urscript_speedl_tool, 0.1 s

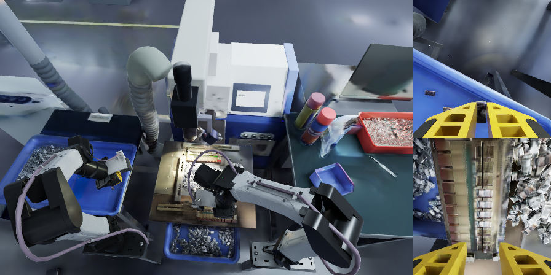R 61 770 212, 1 100 0, 6 0 100, 27. L -336 789 332, 33 93 17, 41 2 -91, 7. Camera 872, 1 84 55, 100 -1 0

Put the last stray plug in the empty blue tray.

speedl(in_tool([0.000, 0.000, 0.000, 0.00, 0.00, 0.00]), a=5) # right
rq_move(181) # right
speedl(in_tool([-0.140, 0.027, 0.016, -0.05, -0.30, -0.03]), a=5) # left
rq_move(246) # left
